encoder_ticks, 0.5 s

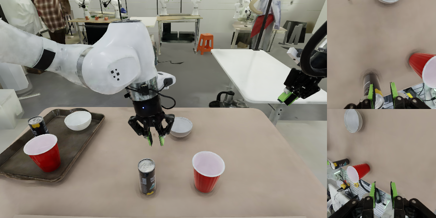R joints 11 -11 -29 -116 23 91 -29, 454 -447 251, -9 53 -84, 14 -83 -54, 30. L joints -31 -6 -18 -125 -11 126 -33, 340 -14 166, -2 -17 -99, -14 -97 17, 28. Camera -90 -35 569, 83 0 -55, 0 -100 1
2178,1927,1721,732,2313,3084,1717,30,1693,1977,1845,623,1923,3479,1669,28

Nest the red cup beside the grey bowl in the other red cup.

2178,1927,1721,732,2313,3084,1717,30,1661,2059,1807,689,1952,3508,1599,28
